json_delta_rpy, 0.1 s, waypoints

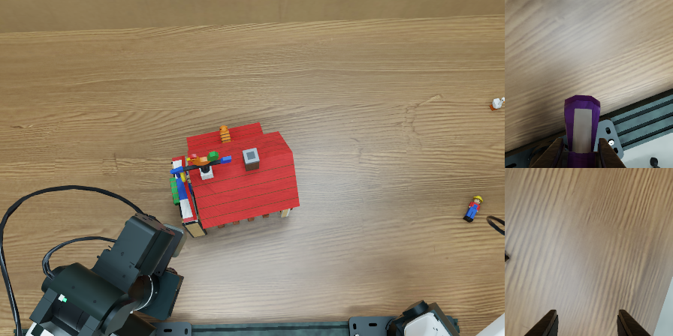R 102 -448 172, 14 -39 -91, -94 -33 0, 33. L 97 180 187, 15 -15 -98, -36 -93 9, 18. Camera 34 36 906, 34 -1 -94, -3 -100 0

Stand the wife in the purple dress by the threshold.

{"right": {"position": {"x": 0.0, "y": -0.1, "z": 0.2}, "rotation": {"roll": -0.1, "pitch": 0.0, "yaw": 0.1}}, "left": {"position": {"x": 65.3, "y": 10.1, "z": -10.7}, "rotation": {"roll": 1.8, "pitch": 10.0, "yaw": 32.1}, "grip": 0.00}}
